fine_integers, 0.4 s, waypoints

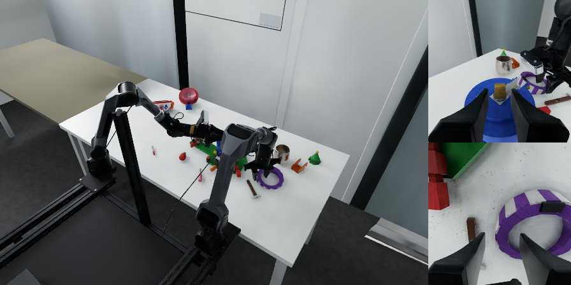R 375 -283 38, 0 2 -100, 79 -62 -1, 44. L 392 -65 152, 62 -75 -23, -77 -63 -2, 29. Camera -458 -636 948, 63 45 -63, 59 -81 1
37510,-28287,3827,-28117,-13701,-110,4380,39250,-6530,15150,19138,-9215,15250,2916

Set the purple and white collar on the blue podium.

37451,-28316,2170,-28129,-13638,-135,4440,39252,-6530,15160,19138,-9213,15252,2866
